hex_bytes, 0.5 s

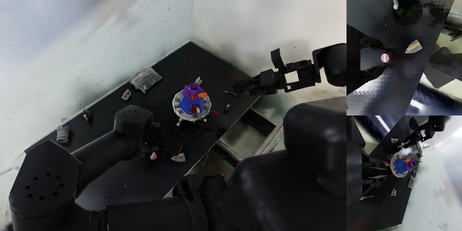R 265 585 517, -80 58 18, 22 0 98, 21. L -85 748 304, -1 100 0, -41 0 -91, 49. Camera 767, 1 83 56, 100 -1 0

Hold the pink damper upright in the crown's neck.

800800800800800800C688027FF8457F07F57EAEB8
